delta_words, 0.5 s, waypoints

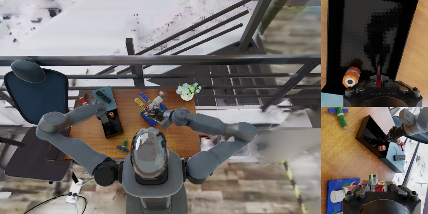R -78 1137 569, -64 65 42, -47 -75 46, 29. L -442 1348 636, -14 97 22, -86 -1 -51, 11. Camera 1370, 0 88 48, 100 0 0

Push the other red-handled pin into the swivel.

R left 10 up 21 near 13 tipaway 11 ccw 6 tipleft 14 open 1 L right 20 up 70 near 8 tipaway 4 cw 2 tipright 6 close 11
